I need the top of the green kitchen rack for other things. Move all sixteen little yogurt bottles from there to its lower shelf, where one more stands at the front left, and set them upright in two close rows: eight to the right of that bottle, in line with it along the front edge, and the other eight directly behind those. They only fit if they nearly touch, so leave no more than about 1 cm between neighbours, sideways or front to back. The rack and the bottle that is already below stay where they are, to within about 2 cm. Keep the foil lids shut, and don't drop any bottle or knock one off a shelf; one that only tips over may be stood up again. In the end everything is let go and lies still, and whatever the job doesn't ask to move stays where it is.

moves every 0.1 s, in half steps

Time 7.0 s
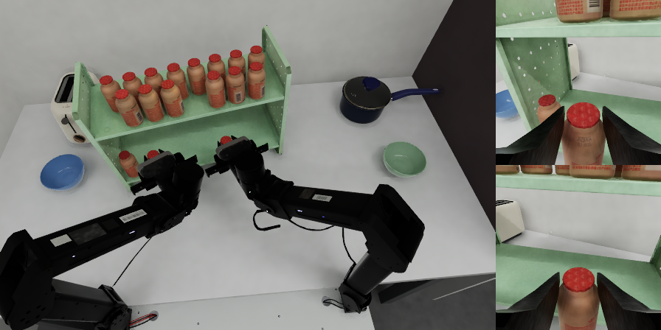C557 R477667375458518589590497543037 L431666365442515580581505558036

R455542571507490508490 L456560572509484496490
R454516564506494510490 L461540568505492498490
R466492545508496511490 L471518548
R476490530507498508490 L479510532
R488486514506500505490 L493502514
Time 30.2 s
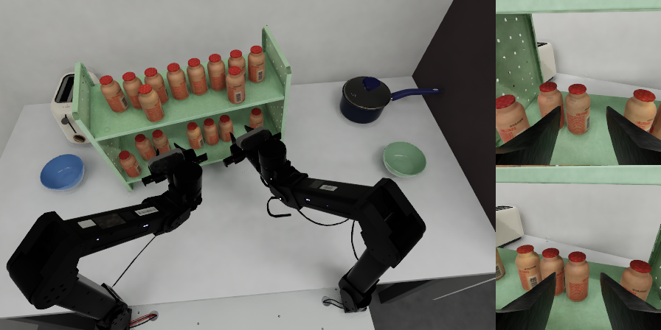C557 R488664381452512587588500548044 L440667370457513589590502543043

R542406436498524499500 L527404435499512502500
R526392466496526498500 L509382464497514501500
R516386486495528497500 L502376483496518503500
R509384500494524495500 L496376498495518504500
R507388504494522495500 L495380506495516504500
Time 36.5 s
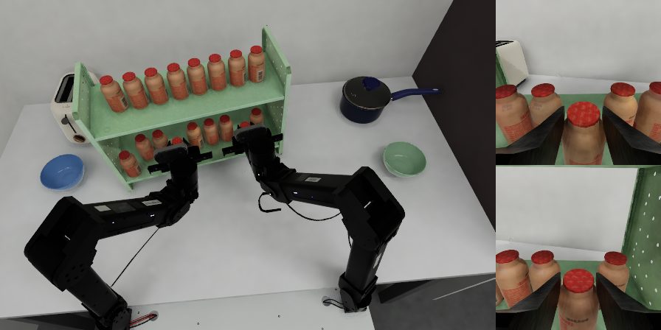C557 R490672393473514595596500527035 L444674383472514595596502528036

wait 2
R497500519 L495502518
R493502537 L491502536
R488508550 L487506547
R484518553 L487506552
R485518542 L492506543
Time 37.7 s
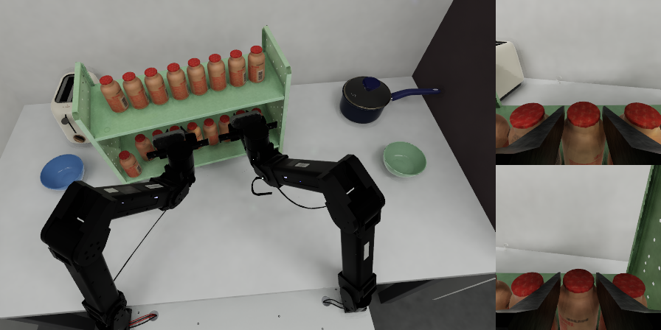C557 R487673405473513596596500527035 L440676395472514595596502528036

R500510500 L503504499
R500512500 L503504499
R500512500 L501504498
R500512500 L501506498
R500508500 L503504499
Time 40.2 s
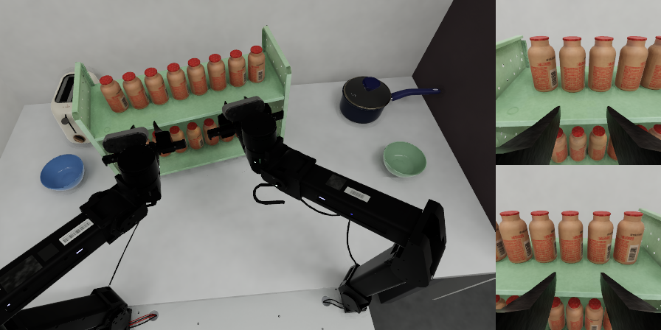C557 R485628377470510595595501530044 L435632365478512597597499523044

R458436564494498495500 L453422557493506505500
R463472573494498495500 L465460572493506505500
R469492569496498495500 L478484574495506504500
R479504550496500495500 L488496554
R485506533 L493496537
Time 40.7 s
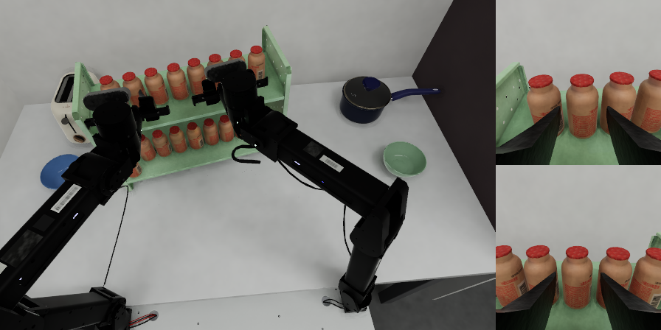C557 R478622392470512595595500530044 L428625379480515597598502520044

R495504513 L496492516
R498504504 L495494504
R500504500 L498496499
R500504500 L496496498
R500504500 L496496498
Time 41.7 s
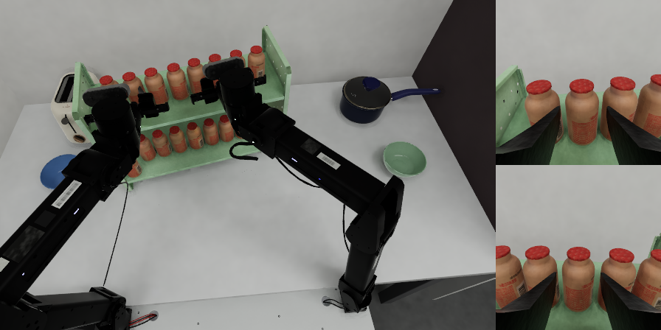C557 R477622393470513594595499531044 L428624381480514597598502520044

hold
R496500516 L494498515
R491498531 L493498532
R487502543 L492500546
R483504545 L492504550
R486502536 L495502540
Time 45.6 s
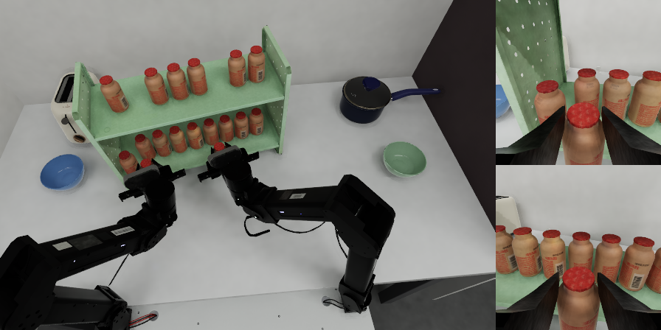C557 R472674375462515591592498539038 L425674364456515589590503544035

R496488503 L497494501
R496490503 L497494501
R497490501 L497494501
R499490502 L497494501
R499492502 L497494501
R499494502 L498496499
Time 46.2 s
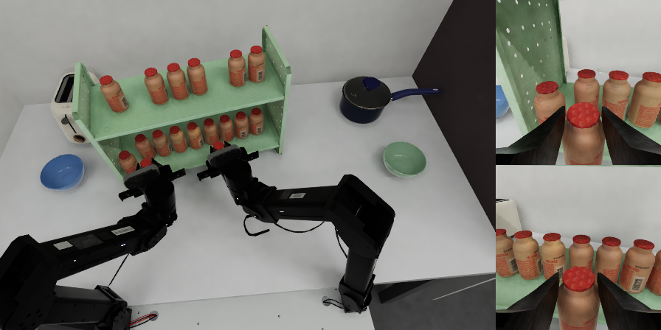C557 R472673375462514591592499539038 L425674364456514589590502544035

hold
hold
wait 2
R492502516 L494500517
R484502532 L487502534
R480506544 L483504547
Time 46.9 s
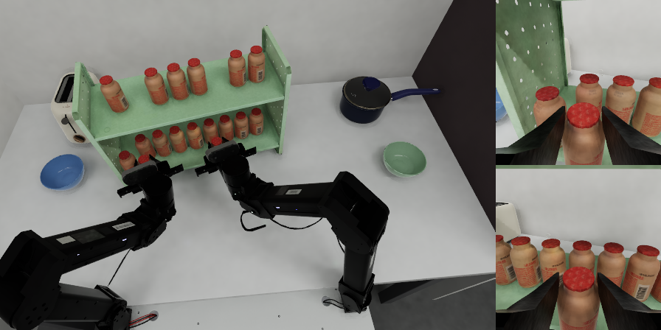C557 R471672378462513592592500539038 L423674367455514588589502545035

R478510547 L483506552
R483512538 L485506542
R486512527 L491504531
R493514514 L498506517
R495516504 L503510508
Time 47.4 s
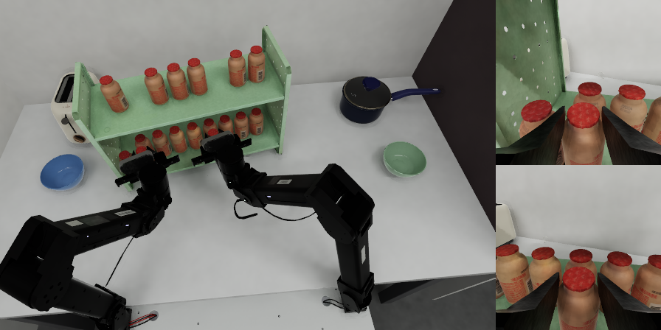C557 R467674387462513592593500538038 L419675375455514588589502545035

R498514499 L503508504
R500506500 L502506501
R501504498 L502506501
R501506498 L502506501
R501504498 L502506501
R500504500 L502506501
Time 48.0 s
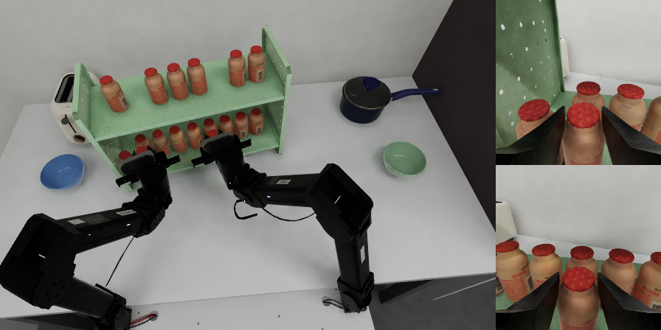C557 R467675387462513592592500538038 L420675376456514589589502545035

L500504500
hold
hold
hold
R500502500500500500514 L500500500500500500514
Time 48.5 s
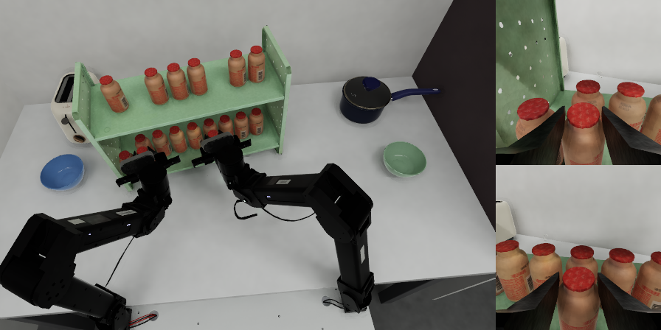C557 R467675387462513592592500538039 L420676376456514589590502544036

R500500500500500500508 L500500500500500500509
R505492487 L505492489498500499506
R511490474 L511488479
R528470445 L528474449
R545458422 L543466425
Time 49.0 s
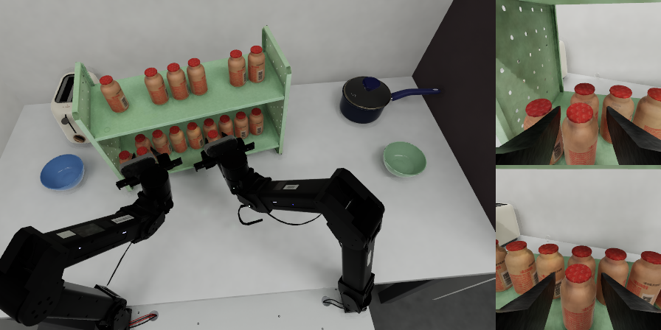C557 R470670380461512591592500539046 L424670370457513589590500543044

R558424431499504497500 L552434430497502501500
R566402451499508497500 L554412447496504503500
R568388481497514496500 L552392477496510503500
R564388501496516495500 L547388495495514504500
R559388517496516495500 L546386512495518504500
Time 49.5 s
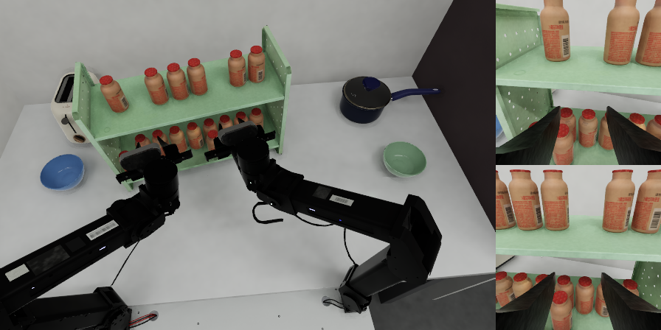C557 R483643373467510594594500533046 L436645363464512592593499536044

R561388527496518495500 L547384522495520504500
R546402555496516495500 L535400550493518505500
R531418579496514495500 L524418575493518505500
R509460588494508495500 L506456584493512505500
R491490583494502495500 L497478581495508504500
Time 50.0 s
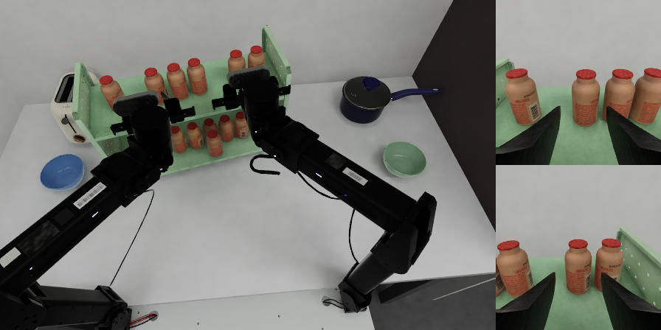C557 R491621390479510597598500521046 L441624378474513596597500526044

R487504561494498495500 L497496559495504504500
R492506538 L498502539
R496502516 L500502518
R498502504 L501502507
hold
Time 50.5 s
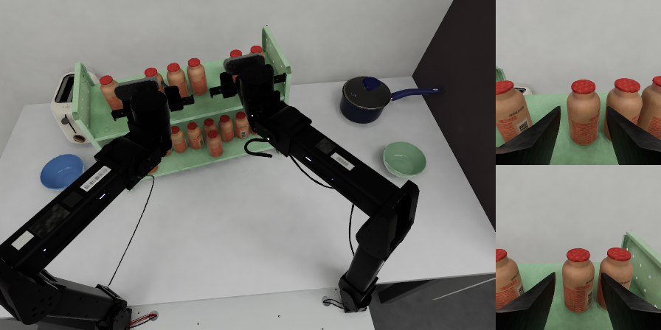C557 R489622397478512597597500523046 L440624384475514596597502525044

hold
hold
R496502516 L498500517
R493500532 L493500532
R489502544 L489502544
R487506547 L489502548
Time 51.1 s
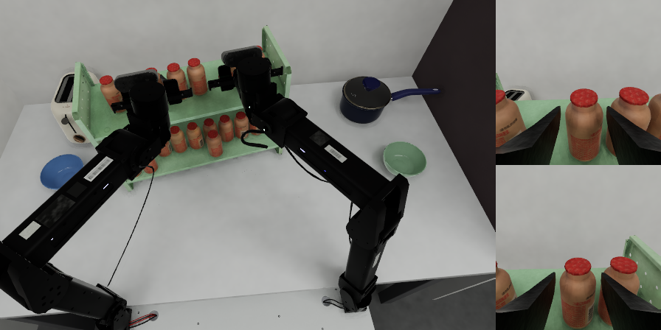C557 R487621403478513597597500522046 L439624391475515596597502525044

R490504537 L493502539
R493504528 L496500529
R495502513 L499498515
R498504504 L499498506
hold
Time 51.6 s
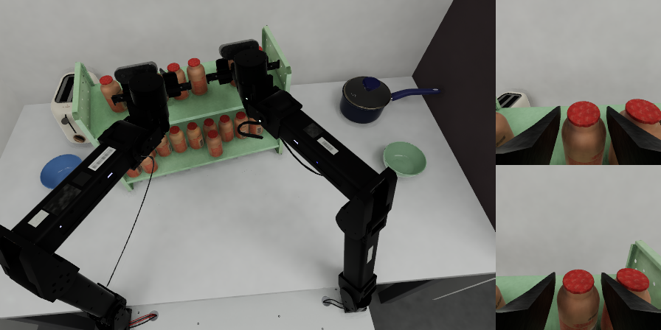C557 R486622408478513597597500523046 L438624395475515596597502525044

hold
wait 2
R500502500500500500478 L500500500500502500479
R500500500500500500478 L500500500500502500479
R502486492500500500487 L502488492500500500488
R504476484500500500489 L504476484500500500488
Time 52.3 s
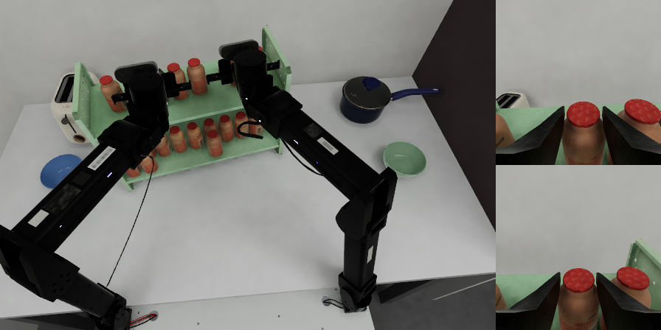C557 R486622407478514596597499523036 L438624395476516596597503524036

R516474447500500500489 L514474446501500498488
R525472412503502504489 L518476413
R532470381504494505490 L524480382504494497490
R535472370506486505490 L525488371501490498490
R531502386506478505490 L516522385501488498490
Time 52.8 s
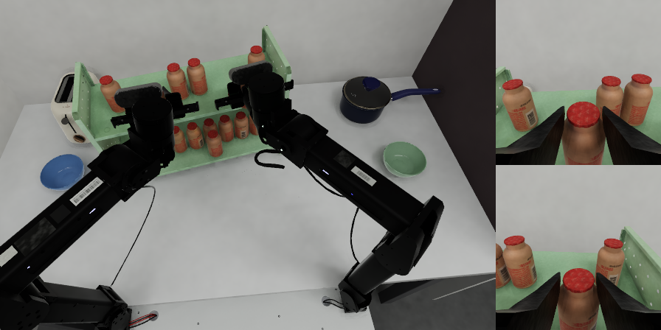C557 R492620383472515595596498529036 L445620372476515596597502524036

R525530407504472506490 L504552403501484498490
R514580446503462504490 L493596440500480500490
R508608471504454505490 L488618467504480497490
R503620490505452507490 L480630486505478496490
R498612495507450508490 L482628491505480494490
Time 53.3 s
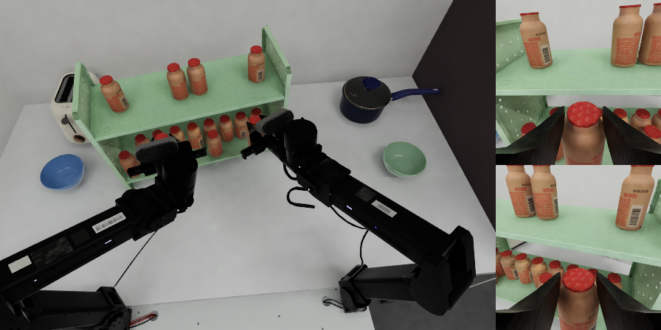C557 R498648373444519581582500557036 L444647361463516592593506536036

R486600506511456510490 L478624500508482493490
R474598516512462508490 L477624506507484495490
R459574528512474508490 L470596523508488493490
R452546536512484506490 L469572534506492492490
R460510534512494506490 L476536533505496494490
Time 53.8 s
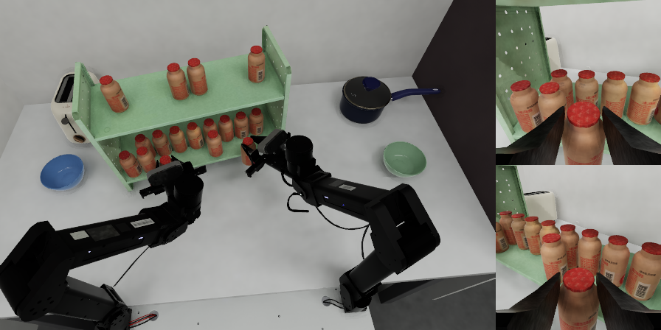C557 R493673378428518567568502573036 L438673366456515588590504544036

R469490525511496505490 L486518527
R482478513510498507490 L493504514
R492480507507500504490 L495500504
R496482503505500503490
R496482503505500503490 L496498498
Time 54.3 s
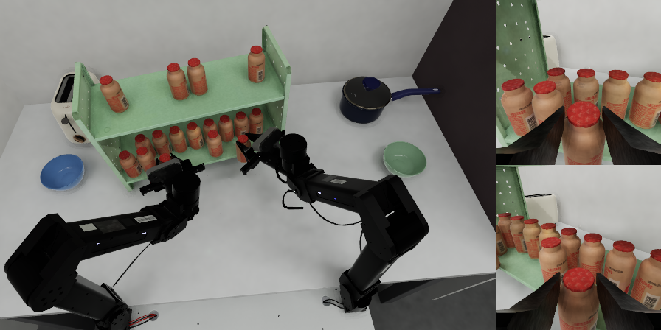C557 R490674380427516566567502574036 L437674368456515588590503544036

R496484503504500505490
R498484504
R499486502
R499492502
R500496500
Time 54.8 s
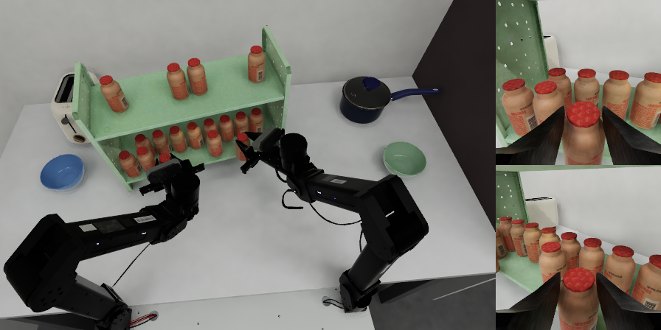C557 R490672381427514567567501574036 L437674368456515588590502544036

hold
hold
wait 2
R489500508 L495500511
R481502515 L491500522
R472506524 L488504537
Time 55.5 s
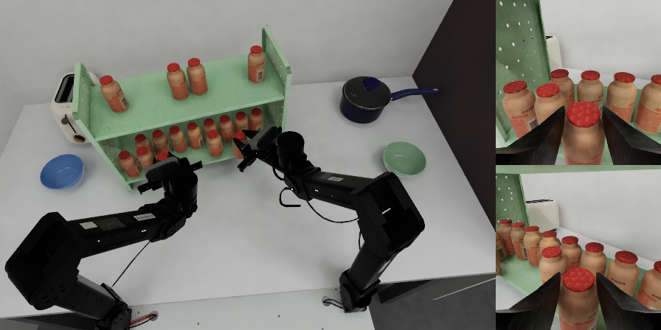C557 R487672382426513566567501574036 L435674370454515588589503546036

R468510528 L489504544
R467510530 L487504543
R470508527 L489502539
R480508521 L493502530
R486508513 L500502522
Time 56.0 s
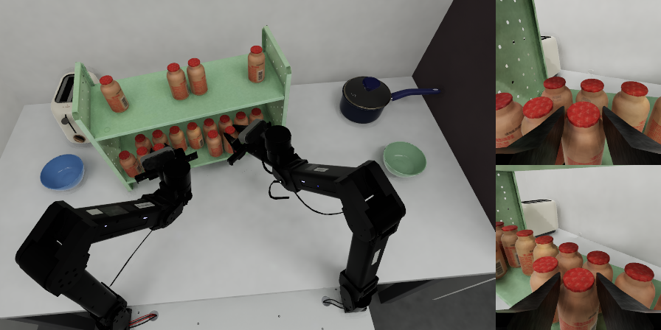C557 R481673388426513566567501574036 L431675378454515588589503546036

R494512508 L503504513
R498512504 L505506507
R501510503 L504506505
R501506503 L505504503
R502508501 L505502503
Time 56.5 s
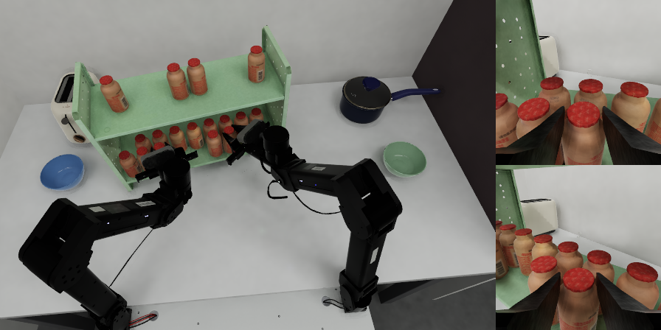C557 R480674389426513566567501574036 L431676379455515588589502545036

R502506501 L504504502
R502506501 L504504502
R502506501 L504504502
R502506501 L504502502
R500506500
R500504500
hold
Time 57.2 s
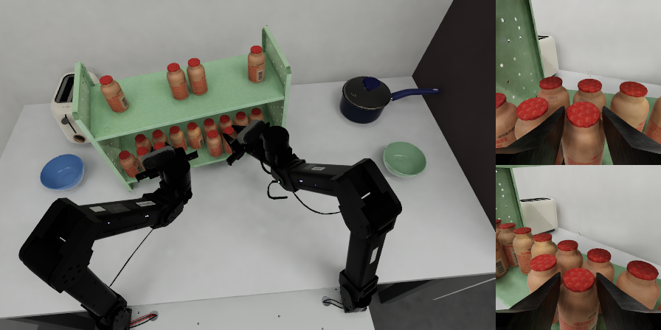C557 R480674389427513567567501574036 L431676379455514588589502545036

hold
R500502500501500498514 L502500501500502500514
R500500500501500498509 L502500501500502500508
R511494492500500500505 L505494489500500500505
R520488483 L509486478
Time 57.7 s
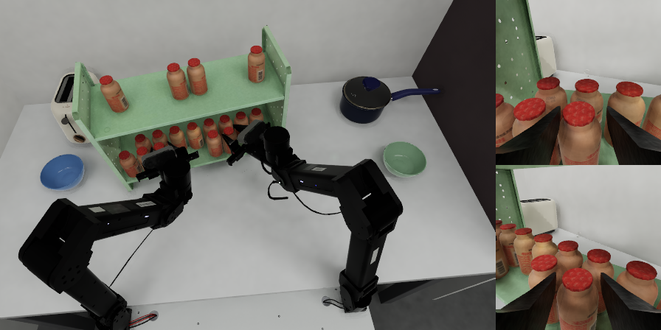C557 R480674388427513567567501574044 L432676379456514589590502544044

R547474457 L525470447
R569468439499502497500 L537460423
R572434438499518497500 L546428427500506500500
R566410446496532498500 L545406442499512502500
R547386470496556498500 L541382472499520502500
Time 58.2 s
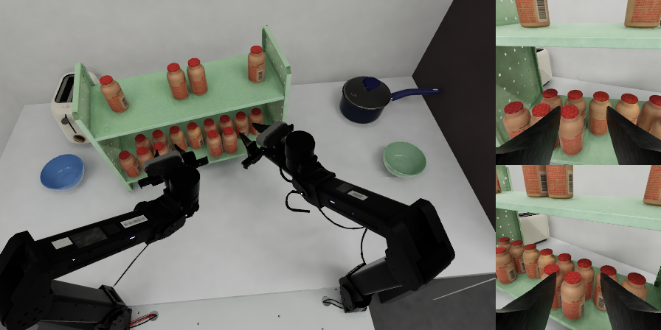C557 R494655376437510577577500563044 L443658366463513592593500538044

R531384491493572496500 L539376491496528503500
R525382513493584496500 L535376511495534504500
R531382523493588496500 L537378519495538504500
R532406557493578496500 L530398551495532504500
R532426586492568494500 L523414577497528505500
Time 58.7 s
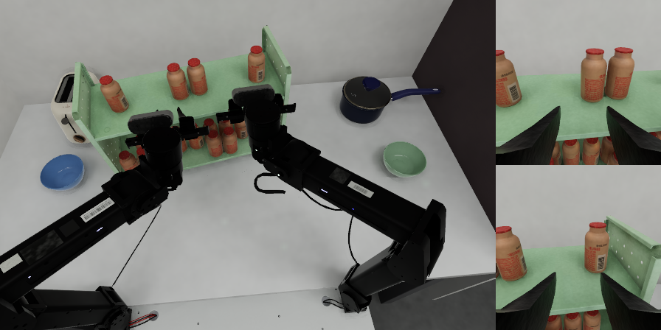C557 R495624384491510599600501509044 L451628373486513598599499515044

R526466594492546494500 L515454589497520505500
R518494588494526495500 L509478583495514504500
R511506562496510495500 L503494560496506503500
R504506540 L501498538
R500502518 L499498515
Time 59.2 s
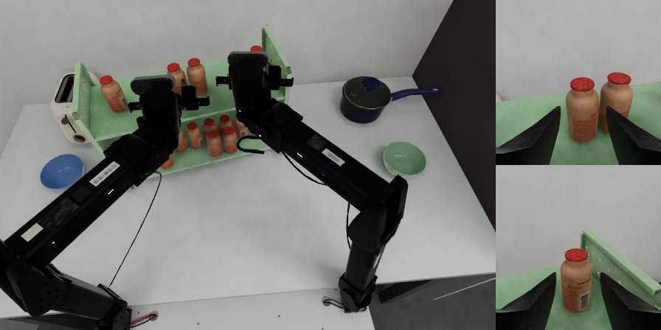C557 R498621401509512599600500491044 L452624388492515599600502507044

R497504505 L500498504
R497506501
R498506499 L498496499
R498506499 L500496500
R498506499
R500504500
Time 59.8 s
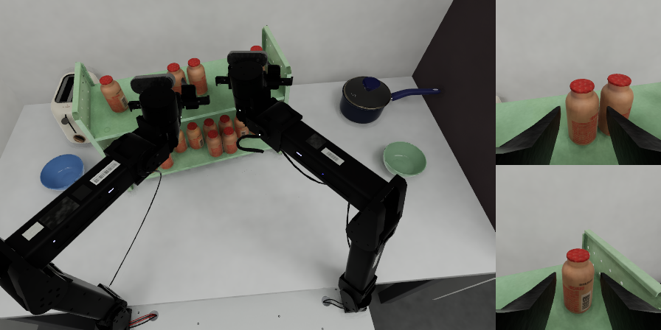C557 R498622401508512599600499492044 L452624388493515599600502507044

R500502500
hold
hold
hold
R501500516 L499498515
R501498532 L497496532
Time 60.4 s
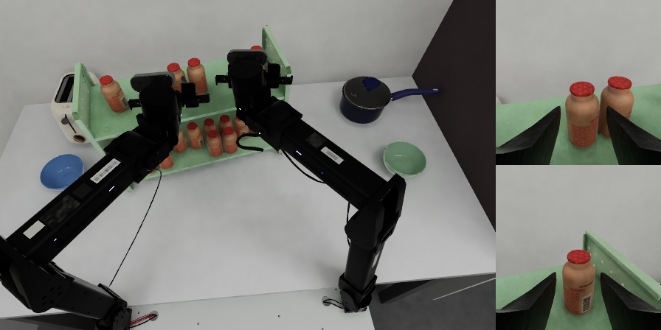C557 R498621403508512599600499492044 L452623390492514599600501507044

R503502547 L495500545
R502504548 L497502550
R502504539 L500502540
R501502530 L499502529
R499500515 L500502513
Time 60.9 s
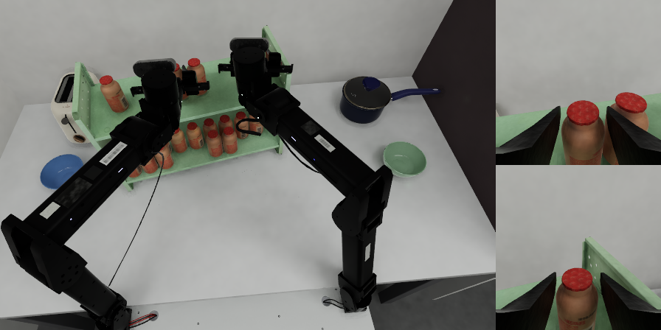C557 R499622412508513599600499492044 L451624399492515599600502507044

R497502505 L499502506
hold
hold
R498502499500500500479 L500500500500500500479
R498500499500500500479 L500500500500500500479
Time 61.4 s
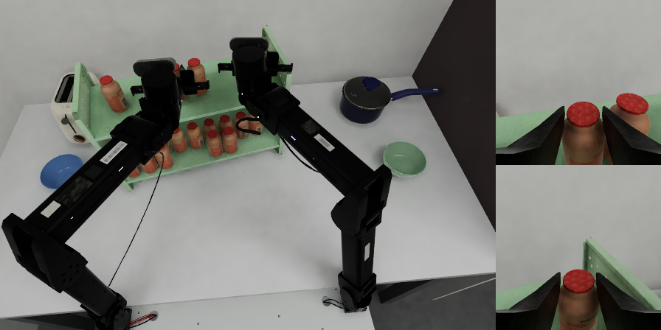C557 R499622412508513599600499492035 L451624399493515599600502507035

R499490493500500500488 L502488492500500500488
R499478484500500500489 L501476485500500500488
R498476443500500500489 L503474445500500500488
R496476406 L506474409
R496472372504494502490 L507476378505494498490
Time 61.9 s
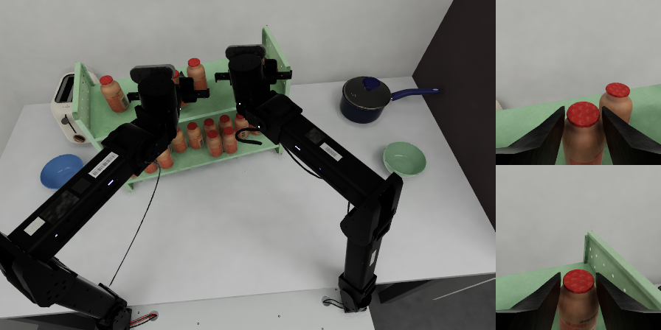C557 R497620400506515599600496494035 L453621388494516598600503506035

R497474361504488505490 L504482365504488497490
R500498377505480507490 L500516381502482496490
R502522395505474507490 L495544401502478496490
R508570437504464506490 L490592441502474496490
R507602463504456506490 L490616466505470496490
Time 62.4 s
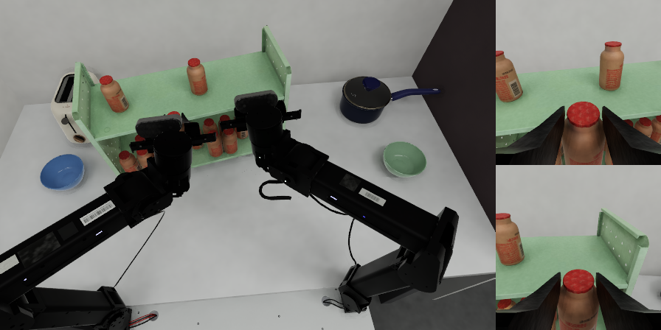C557 R497627376488515598599497512035 L454629365483516597599505516035

R506620488504452506490 L488628487507468495490
R505618496505452507490 L490628493507470495490
R501610507508458511490 L487624503506472492490
R495604513511462510490 L485622508506476492490
R485578526511474510490 L479598523508484493490
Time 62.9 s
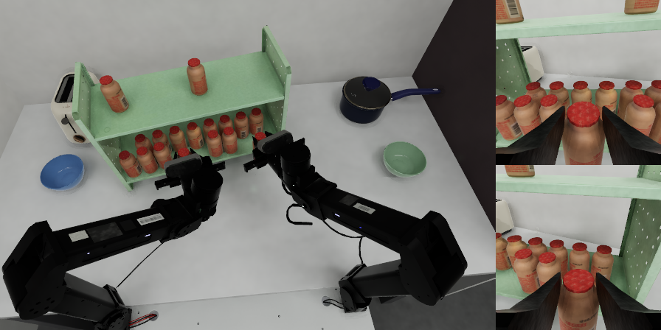C557 R501666376455519587589499546035 L452666365463516591593507537035

R477556536512484508490 L473576536508488493490
R476516535512492508490 L478536534508494493490
R480498526510496507490 L486518527505498494490
R489480517510498507490 L493500514
R496476507508500506490 L497498505
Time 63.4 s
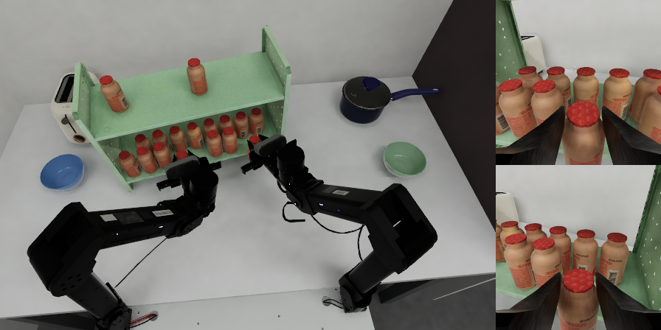C557 R498675381450517585586500550035 L448675372460515590592503540035

R499476502506500505490 L500494500
R497478501506500505490 L498494499
R497478501507500504490 L498494499
R499478502507500504490 L498494499
R499482502504500505490 L498496499
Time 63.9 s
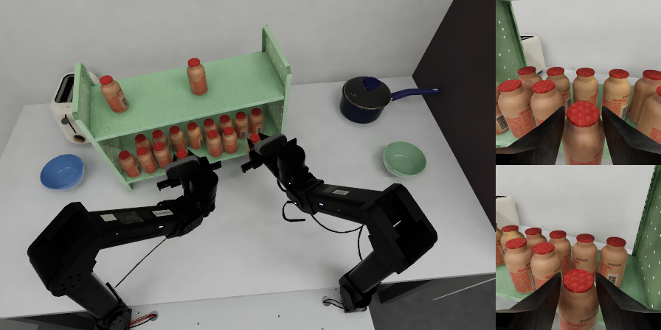C557 R498673382450515586586500550035 L448675372460514591592503540035

R500488500 L498496499
R500494500
hold
hold
hold
R490502515 L494502517
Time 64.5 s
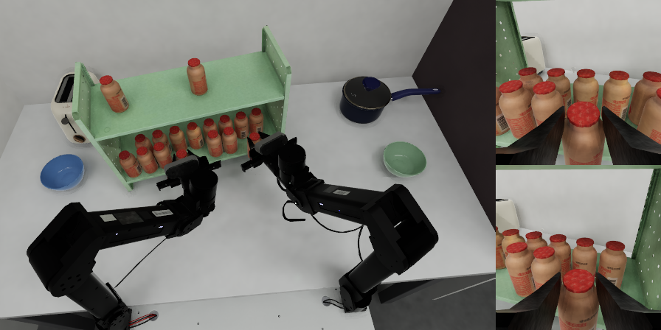C557 R497672382450513586586500550035 L448674372460514590591502541035

R480502530 L487502534
R472506542 L484504548
R470510545 L484506553
R477512536 L489508544
R485512526 L493506532
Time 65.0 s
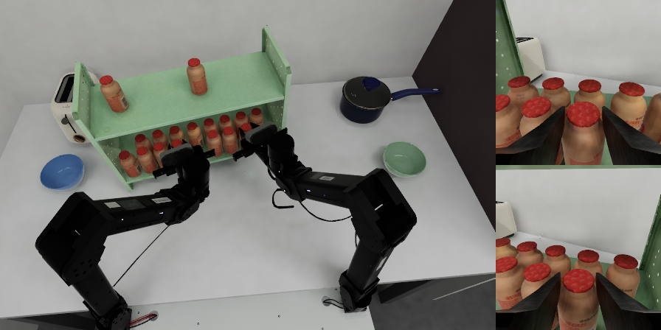C557 R491672391450513586586500550035 L443675381458514590591502542035

R493512514 L500508518
R497516505 L503510508
R501514503 L505510503
R502510501 L504506502
R502510501 L504506502
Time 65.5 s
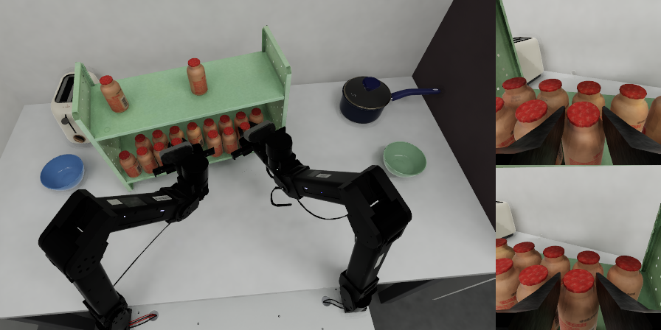C557 R491673392450513586586500550035 L443675383459514590591501541035

R500510500 L504508502
R500510500 L504508502
R501510498 L504506502
R501508498 L502504501
R500504500
hold
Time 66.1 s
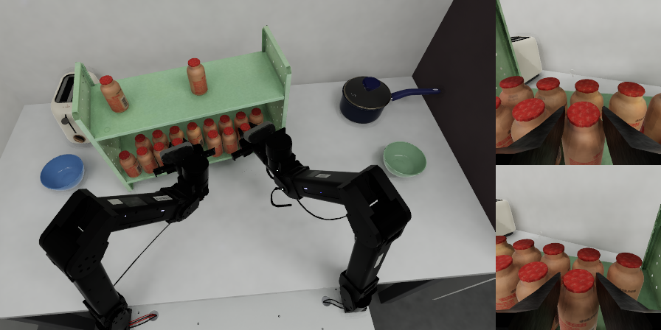C557 R491674392450513586586500550035 L443676383460514590591502540035

hold
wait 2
R500500500500500500514 L500502500499500502514
R500500500500500500510 L500500500499500502508
R506492488500500500506 L506494488500500500505
R514488478 L510486476
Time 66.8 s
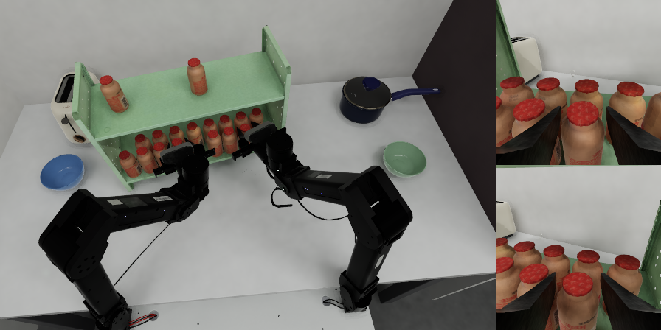C557 R491672391450512586586500550044 L444675382460514591592502540043

R527472447 L521466441
R537464420 L526452414
R513430417 L506420413499496502500
R489408429497504496500 L479398426497492501500
R462396451496508495500 L454380449497488501500
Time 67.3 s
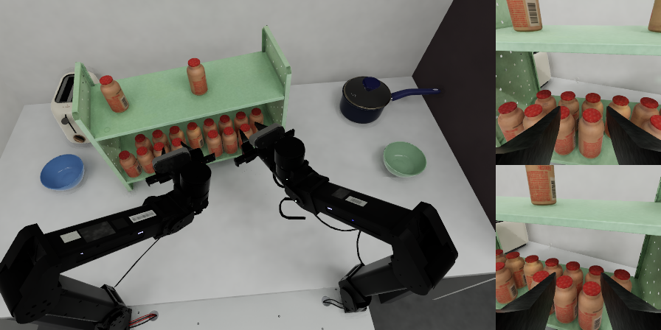C557 R492653376450509586586500551044 L445656366459513590591500542043

R450394470494510495500 L445378467496488503500
R442400486492512494500 L435382482495488504500
R440402494492512494500 L430380491495488504500
R434420524493510492500 L424398522496490503500
R429434551495510493500 L419416548495492504500
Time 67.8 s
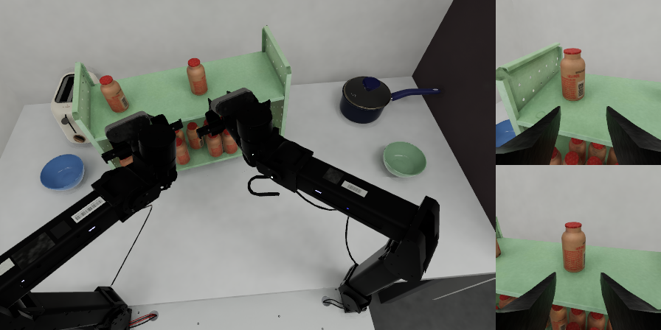C557 R476624376455509589589501545044 L429628366449513585586499551043

R439472567495508493500 L432454566495496504500
R452496572495504493500 L446478571
R468508553494502495500 L467494555
R482512536496500495500 L482494536
R491510513 L494492515
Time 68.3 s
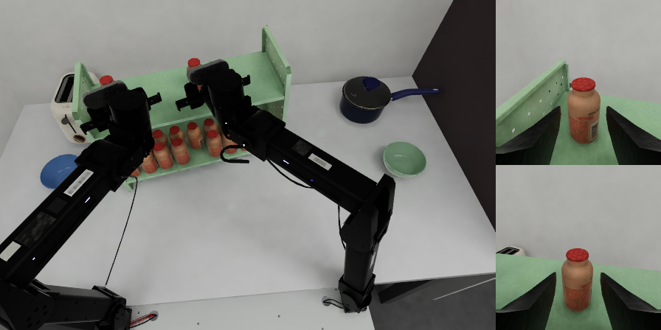C557 R466621389458512590590500543044 L418624379448514584585502552043

R495510504 L499494506
R499510502 L502494501
R499510502 L500494500
R499510502 L500494500
R500510500 L500494500
